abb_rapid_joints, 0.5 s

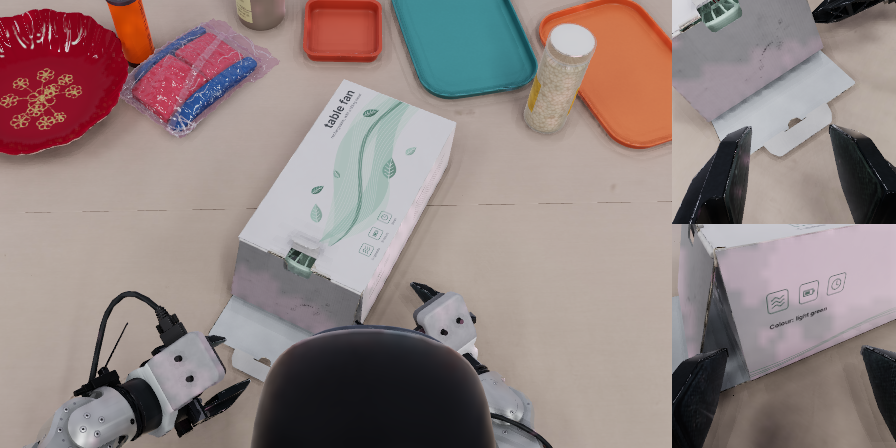R joints -7 -12 12 -8 7 14 24, 314 -34 36, 75 63 -21, 64 -77 -1, 75. L joints 18 61 0 -39 -26 19 -22, 226 130 76, 60 -60 -52, -78 -57 -25, 44. Camera -60 14 815, 52 2 -85, 5 -100 1
T_ROB_R: MoveAbsJ [-7.3,-12.3,11.6,-7.6,7.4,14.1,24.2], vmax, fine, tool0;
T_ROB_R: g_MoveTo 74.9;
T_ROB_L: MoveAbsJ [18.3,61.4,0.0,-39.4,-26.4,18.8,-22.2], vmax, fine, tool0;
T_ROB_L: g_MoveTo 44.5;

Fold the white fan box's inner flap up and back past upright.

T_ROB_R: MoveAbsJ [-0.9,-10.2,18.2,-27.1,4.2,27.9,18.3], vmax, fine, tool0;
T_ROB_R: g_MoveTo 76.2;
T_ROB_L: g_MoveTo 44.4;
